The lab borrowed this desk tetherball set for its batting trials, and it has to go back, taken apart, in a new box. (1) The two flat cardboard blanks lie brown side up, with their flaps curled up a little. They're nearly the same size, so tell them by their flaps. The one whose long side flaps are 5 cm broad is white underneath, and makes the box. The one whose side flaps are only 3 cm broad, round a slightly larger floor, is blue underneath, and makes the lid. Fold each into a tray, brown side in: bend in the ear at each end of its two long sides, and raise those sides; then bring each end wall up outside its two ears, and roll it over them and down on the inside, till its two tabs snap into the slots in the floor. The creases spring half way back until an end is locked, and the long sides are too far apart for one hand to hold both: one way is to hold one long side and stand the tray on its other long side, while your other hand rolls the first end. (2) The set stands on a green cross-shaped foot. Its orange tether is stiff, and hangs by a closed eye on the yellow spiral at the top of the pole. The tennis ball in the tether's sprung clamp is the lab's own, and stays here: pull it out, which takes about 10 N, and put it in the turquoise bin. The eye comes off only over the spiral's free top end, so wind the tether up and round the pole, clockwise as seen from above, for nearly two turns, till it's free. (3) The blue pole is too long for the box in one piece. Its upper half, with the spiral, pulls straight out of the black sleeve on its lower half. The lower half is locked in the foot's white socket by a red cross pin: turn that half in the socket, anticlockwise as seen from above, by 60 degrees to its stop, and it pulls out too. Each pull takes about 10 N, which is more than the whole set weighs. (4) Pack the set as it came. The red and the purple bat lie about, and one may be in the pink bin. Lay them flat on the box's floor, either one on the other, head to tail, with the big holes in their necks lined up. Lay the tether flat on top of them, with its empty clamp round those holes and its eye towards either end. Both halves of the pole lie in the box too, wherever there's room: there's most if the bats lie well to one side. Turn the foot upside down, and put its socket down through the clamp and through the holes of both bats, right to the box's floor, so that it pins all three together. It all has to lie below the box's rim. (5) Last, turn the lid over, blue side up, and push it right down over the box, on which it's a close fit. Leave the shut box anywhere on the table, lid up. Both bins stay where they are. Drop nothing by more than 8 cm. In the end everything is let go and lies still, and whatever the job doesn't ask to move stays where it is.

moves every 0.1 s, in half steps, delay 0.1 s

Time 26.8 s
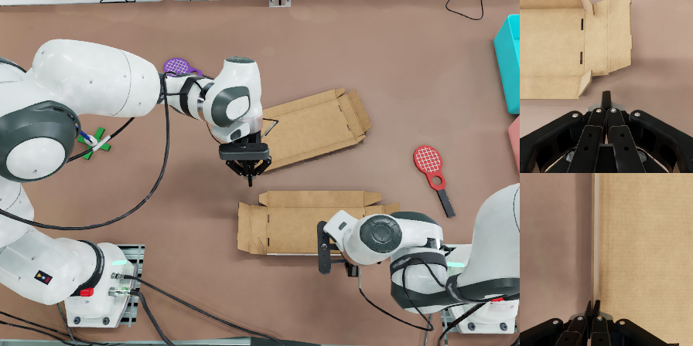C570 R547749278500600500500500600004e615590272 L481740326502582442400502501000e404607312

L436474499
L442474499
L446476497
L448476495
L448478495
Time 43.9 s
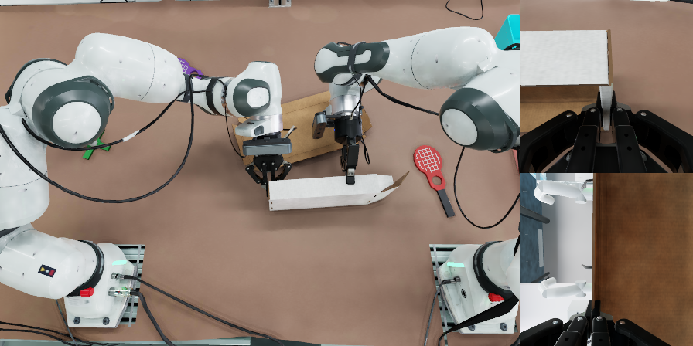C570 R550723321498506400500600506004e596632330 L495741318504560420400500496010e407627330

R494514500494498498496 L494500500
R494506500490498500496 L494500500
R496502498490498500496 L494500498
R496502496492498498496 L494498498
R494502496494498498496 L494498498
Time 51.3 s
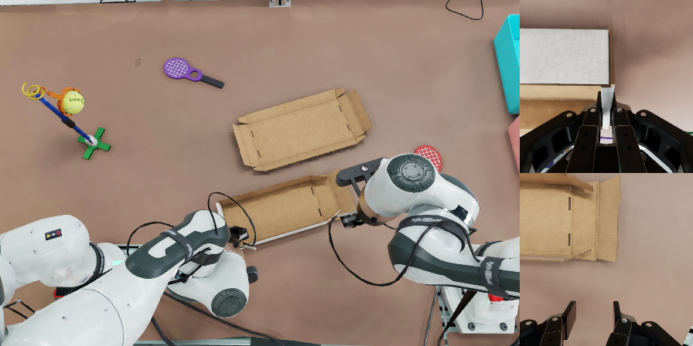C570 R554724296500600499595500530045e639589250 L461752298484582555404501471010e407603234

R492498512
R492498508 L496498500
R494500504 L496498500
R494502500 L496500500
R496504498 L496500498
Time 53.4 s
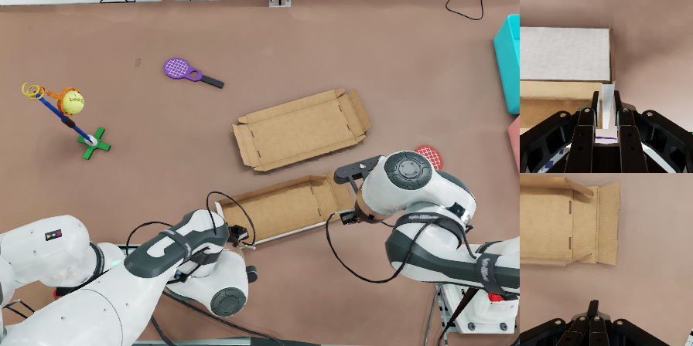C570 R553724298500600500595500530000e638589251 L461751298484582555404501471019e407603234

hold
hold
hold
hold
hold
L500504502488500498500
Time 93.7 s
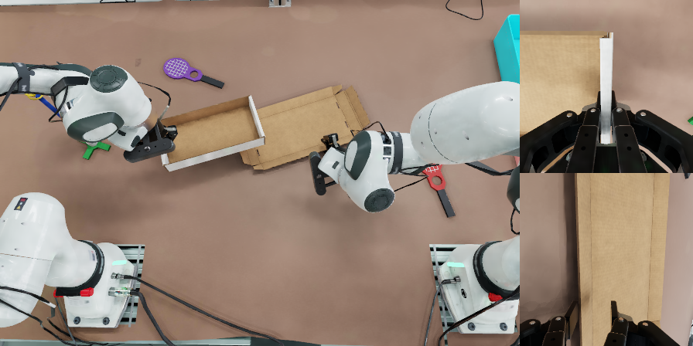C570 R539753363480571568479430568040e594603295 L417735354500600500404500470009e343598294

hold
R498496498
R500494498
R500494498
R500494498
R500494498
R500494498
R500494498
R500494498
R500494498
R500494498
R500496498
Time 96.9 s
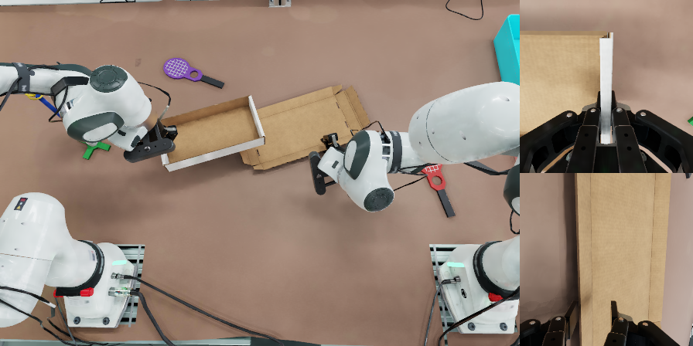C570 R539753363480571567479430568040e594604295 L417735354500600500405500470009e343598294

R498508504
R498508504
R498508504
R498508504
R496506504
R496504504
R498502504
hold
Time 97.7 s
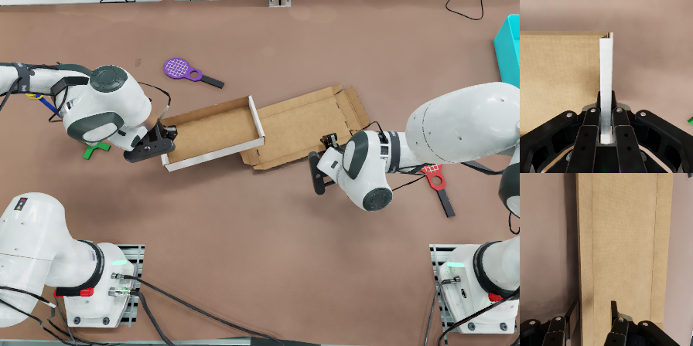C570 R539754364480571567479430568040e593604295 L417735354500600500405500470009e343598294

hold
hold
hold
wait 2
R500498496500498500460
R500498498500500500460
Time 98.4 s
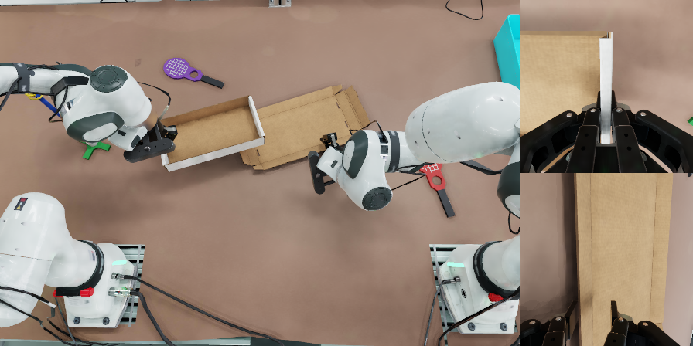C570 R539754364480571568479430568039e593605295 L417735354500600500405500470009e343598294

R500498498500500500462
R500498498500500500478
R500498498500500500493
hold
hold
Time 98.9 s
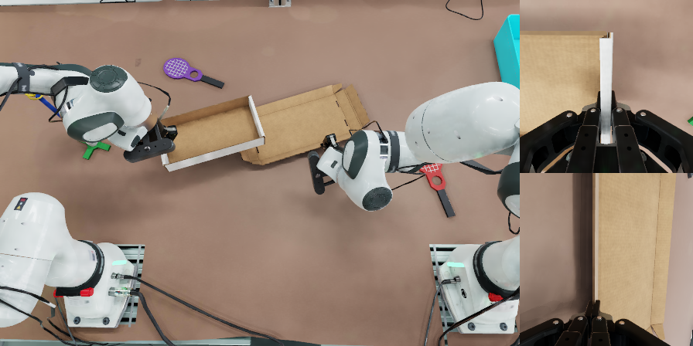C570 R538754364480571568479429568004e593605295 L417735354500600500405500470009e343598294

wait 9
R504494470492504498496
R507490440484506498496
R511486414476510496496
R513480406474508496496
R513478406476508496496
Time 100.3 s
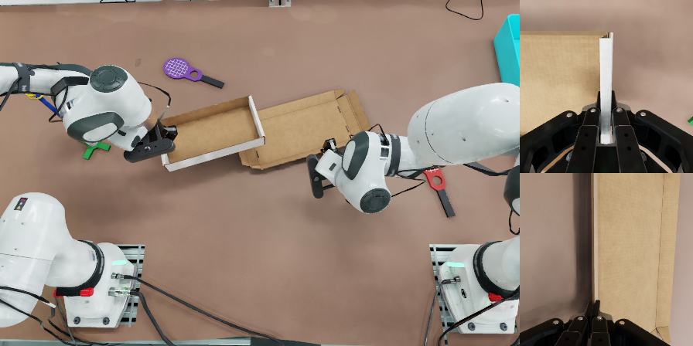C570 R538754358482576563481435573004e594603294 L417735353500600500405500470009e343598294

R513478412478508496496
R513480414478508496496
R511480416478506496496
R511482416478506496496
R511480418478506498496
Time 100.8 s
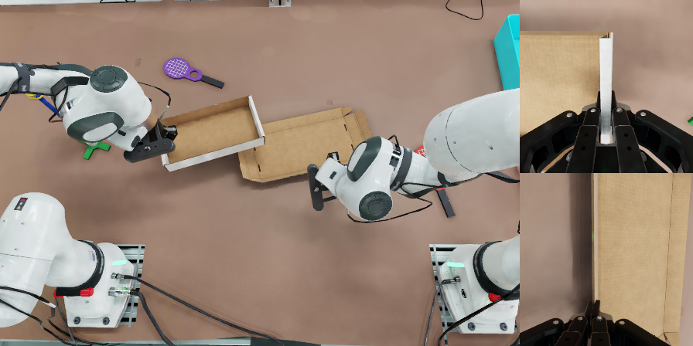C570 R540752343487584552484446583004e600599290 L417735353500600500405500470009e343598294

R509480416478506498496
R509480416480506498496
R509480416480506498496
R507480416480506498496
R507482416478506498496
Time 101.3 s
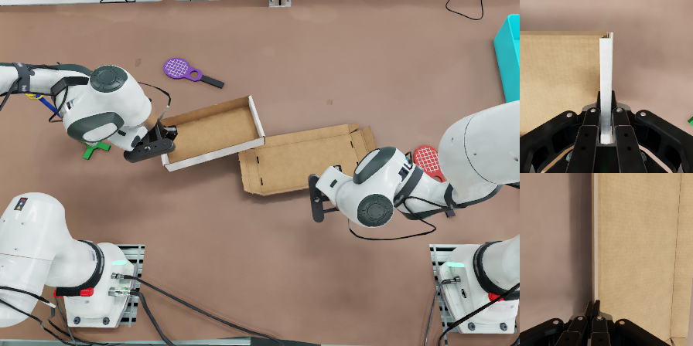C570 R542751329492590542487457590004e604595286 L417735353500600500405500470009e343598294

R507482418478506500496
R505484418480504500496
R505486418480504500496 Le492506504
R505486416480504500496 Le490506504
R505488416480504500496 L520502506
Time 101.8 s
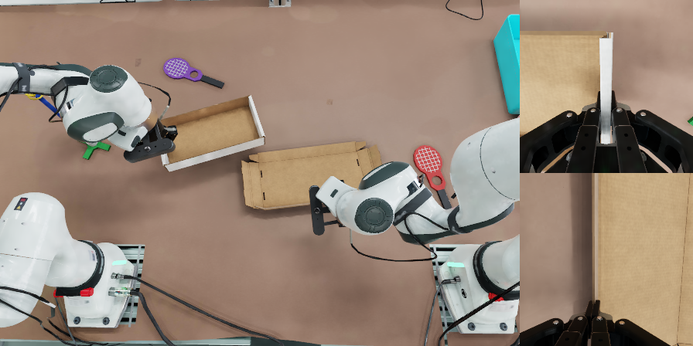C570 R543750315496595531490469595004e608593282 L417735353500600500405500470009e343598294

R503488418482504502496 L538502513
R503488420482504502496 L556504519
R503490420482506502496 L564502523
R503488420482504502496 L564502525502496504491
R503490420482504502496 L562502527504496506491
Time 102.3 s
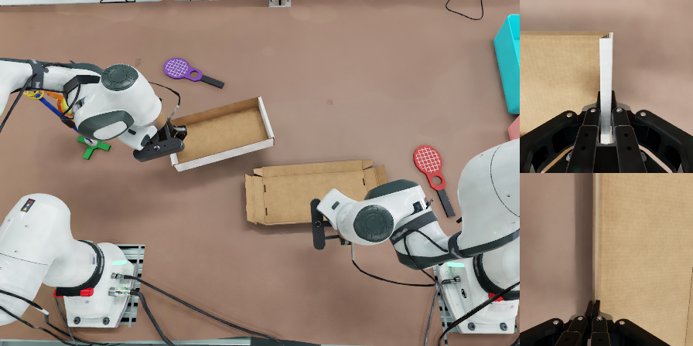C570 R544750301499598520494480598004e611592279 L425737354503600499404502472009e347599299

R503490420482504502496 L560504529504494506491
R503490420482504502496 L558504527504494504491
R501490422482504502496 L556506525502494504491e549508539
R501488422482504502496 L554508521500494504491
R501488422482504502496 L554510519500494502491
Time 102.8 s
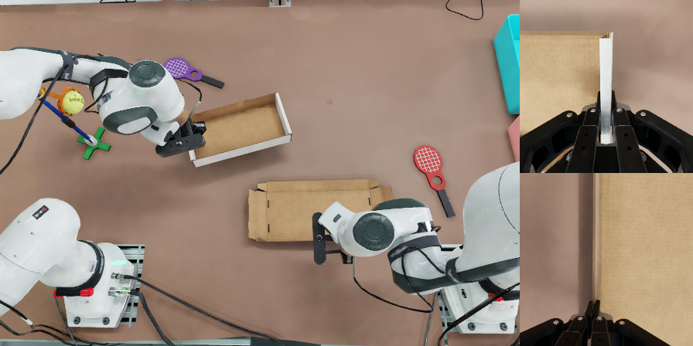C570 R545750287501600508499492600004e612591275 L437738358502600501404502473009e359599306

R503490424484504502496 L552512515498494502491
R503490446490502502496 L552530513498494502491
R500490468494500502496 L554550511496496502491
R500494486 L538568505494496502491
R498500494 L524578496494496500491
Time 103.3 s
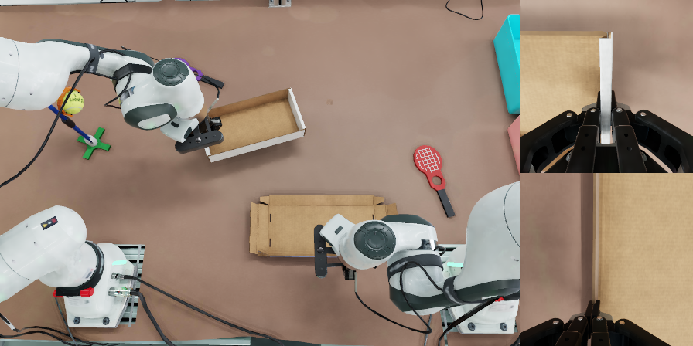C570 R546750277501600501501499600004e613591272 L447740362500600503404501472009e367601313

R496502494 L510576490492496498491
R496508494 L502558488492496498491
R494514494 L500540490492496498491
R494514494 L500536492494498500491
R494514496 L498538492
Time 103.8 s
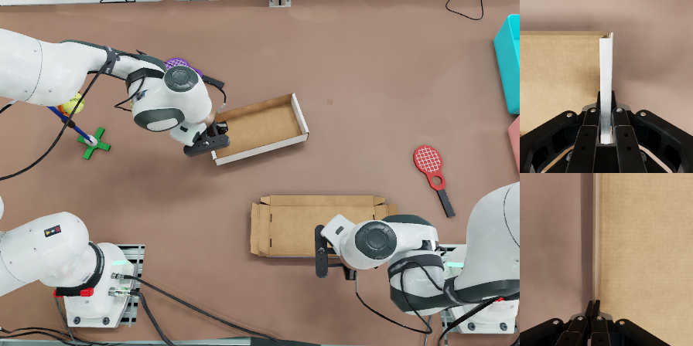C570 R547751276501600501501499600004e613591272 L450748363501600502404501471009e370606320

R492512496 L498542490
R492512496 L500538486
R490512496 L500538486
R490512496 L500538488
R490510496 L498542488
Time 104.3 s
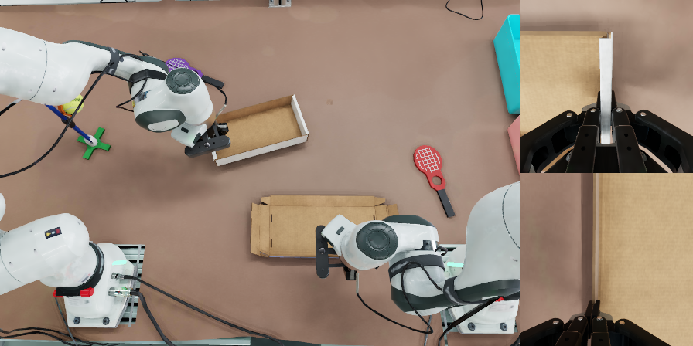C570 R547751276501600501501499600004e612591272 L450751363500600502404501472009e370608322

R492506498 L498544488
R492502498 L500540486494496500491
R492498500 L500534484494496500491
R492496500 L500528486
R492496500 L498526486
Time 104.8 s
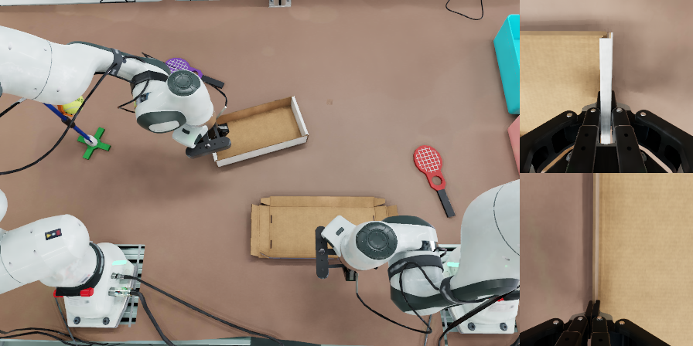C570 R547753276500600500501500600004e610591273 L450753363501600501404501471009e370609324

R494496500 L498524486
L496524486
L498522486
L498518488
L496510494
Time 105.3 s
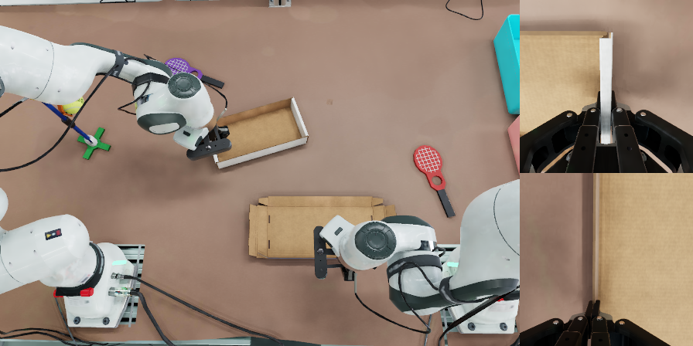C570 R546752276500600500500500600004e610591273 L450756362501600500405501470009e370611326

L496502500
L494498502
L494496502
L496496500
L496496500
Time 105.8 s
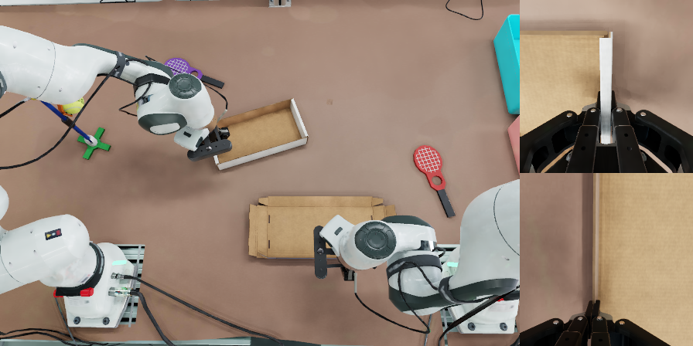C570 R546752276500600500501500600004e610591273 L450757362501600499405501470009e369613327

L498496498
hold
hold
hold
hold
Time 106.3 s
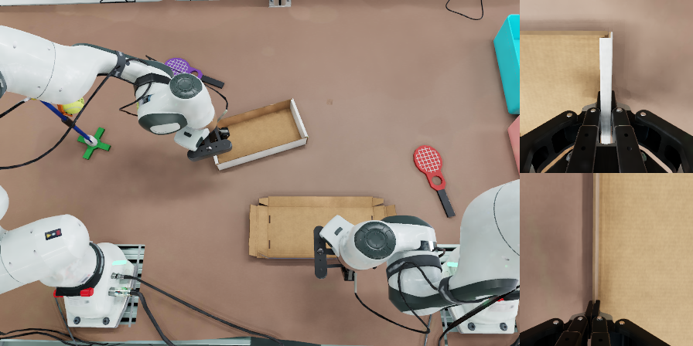C570 R546752276500600500501500600004e610591273 L450757362500600499405500470009e369612327

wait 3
L496498502502500500519
L496498502502500500519
L496498502502500500519
L496498500502500500507
hold
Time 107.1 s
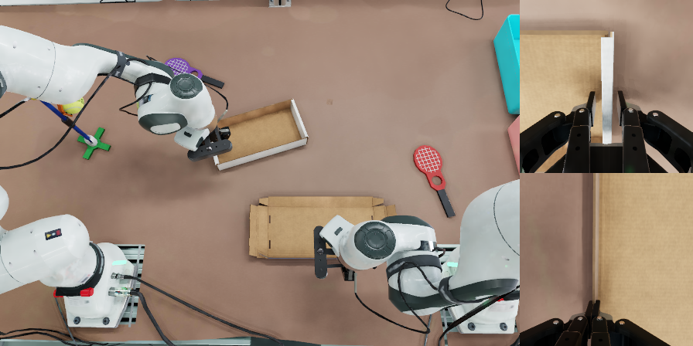C570 R546753276500600500501500600004e610591273 L450757362500600499405500470028e369612327

hold
hold
hold
L500502496
hold
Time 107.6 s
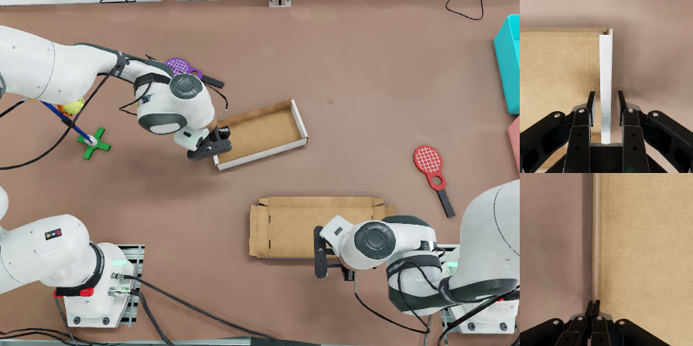C570 R546753276500600500501500600004e610591273 L449756362500600500405500470028e369612326

hold
L502462500
L502424500
L502392494
L492376490
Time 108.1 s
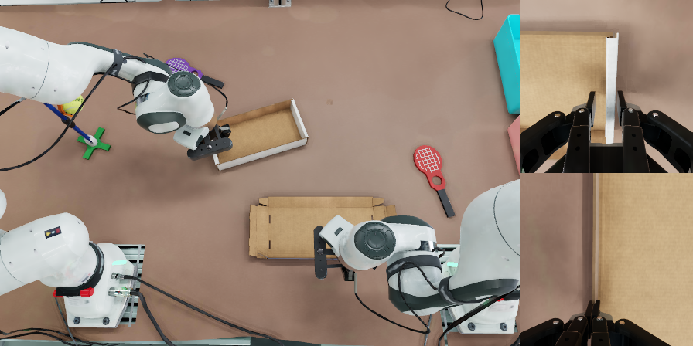C570 R546753276500600500501500600004e610591273 L451751362502600500405502469028e368610324

L493384464500504506500
L499396440498504506500
L509414418498504506500
L515424408498504506500
L513448436
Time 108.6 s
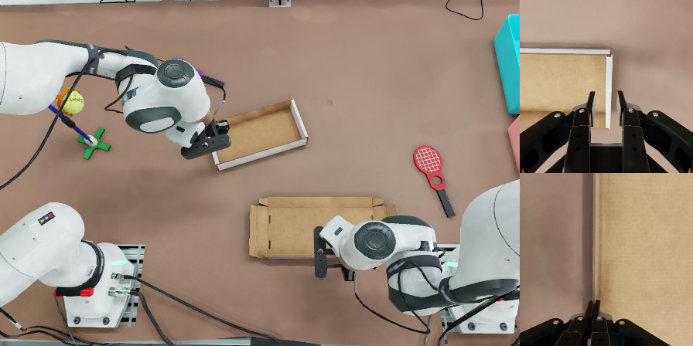C570 R546753276500600500501500600004e610591273 L453731353501600501405502470028e364599308

L508466468
L508480494
L510482506494496496500
L516480508494496496500
L518478506494498494500
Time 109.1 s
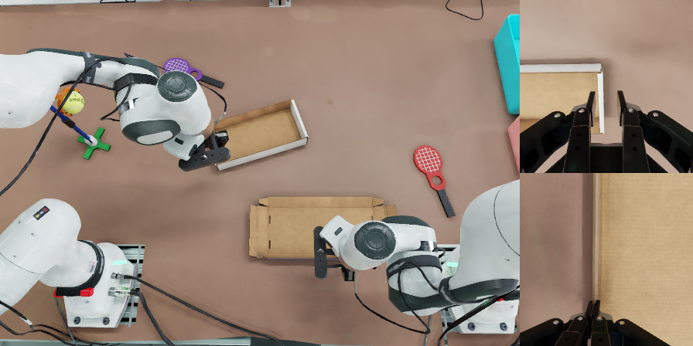C570 R546753276500600500501500600004e610591273 L452729346498600502404499471028e364596302

L518478508
L516480508
L510486506
L506492502
L502498498
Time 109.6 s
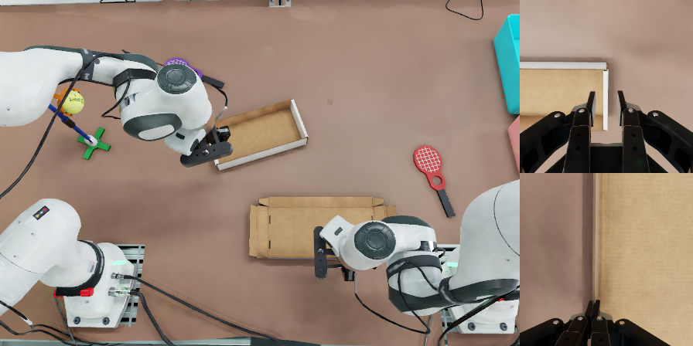C570 R546753276500600500501500600004e610591273 L454726347500600501405500470028e364595302

L502500494
L502502494
L502502494
hold
hold
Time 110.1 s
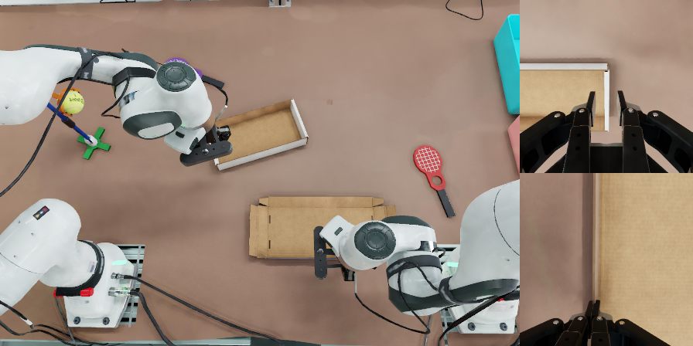C570 R546752276500600500501500600004e610591273 L455726347501600500404501471028e363596303

hold
hold
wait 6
L506502490e504500502
L529502460498504500500e500508518
L557502411496510500500e497522542
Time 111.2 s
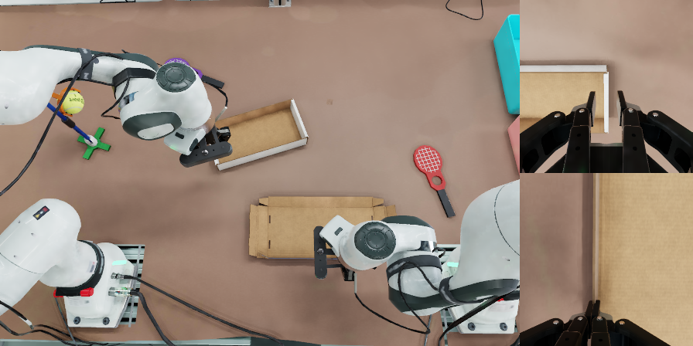C570 R546752276500600500501500600004e610591273 L455726346501600499404501471028e363597304

L584502357492516500500e497540570
L601502307490522498500e499560600
L601502273488524496500e508580622
L587502255486526496500e524598634
L567502253484524496500e542610637
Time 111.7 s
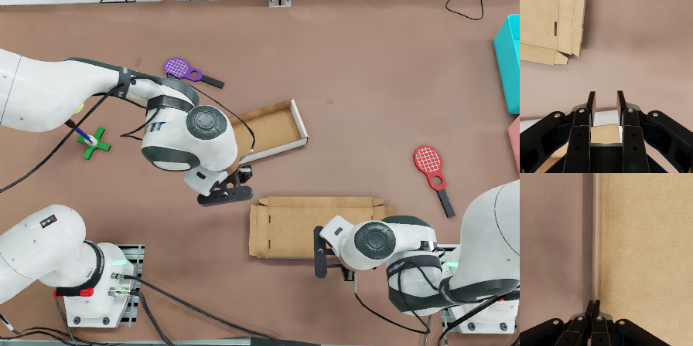C570 R546752276500600500501500600004e610591273 L470727316499600496401498485028e367602314

L549504265484522494500e558618629
L531504290486518494500e564616611
L516504330488514496500e561604589
L508502384490508496500e543582563
L505500442494502496500e519556540
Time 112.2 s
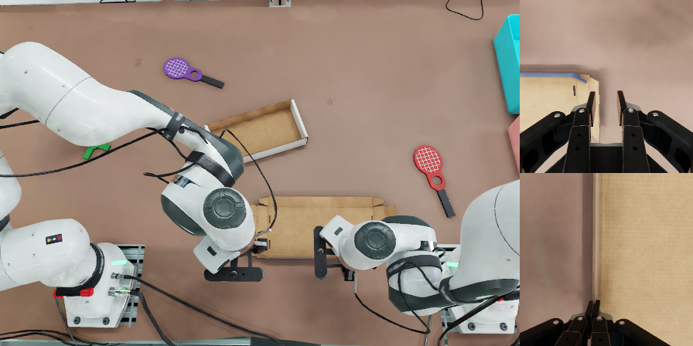C570 R546752276500600500501500600004e610591273 L477728274498599490400499501028e378618332

L506498482
L506498504
L506498508502496496500
L506496508502496496500
L506496508502496496500
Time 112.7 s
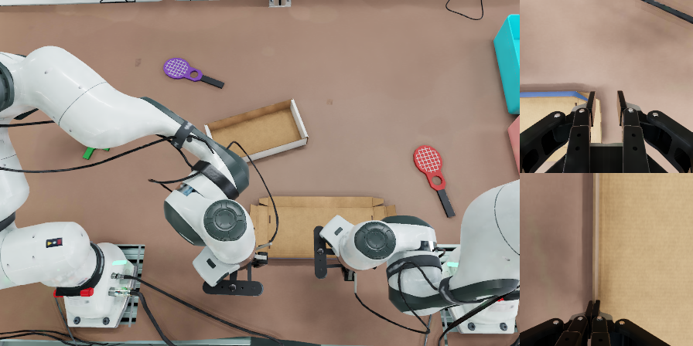C570 R546752276500600500501500600004e610591273 L477728268499599487400499503028e381623336

L504496506
L502496502
L500496500
L498496498
L498496498
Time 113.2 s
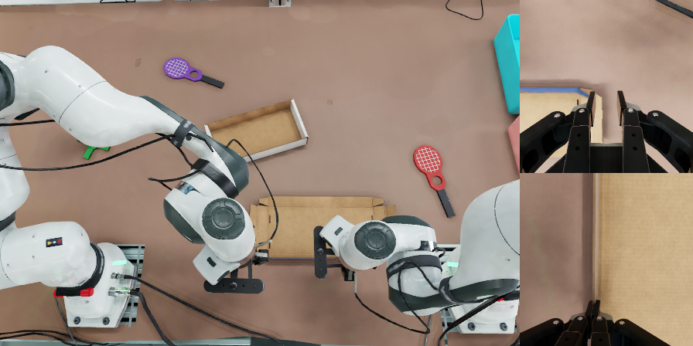C570 R546752276500600500501500600004e610591273 L478728269500599487400500501028e380624336

hold
hold
hold
hold
hold
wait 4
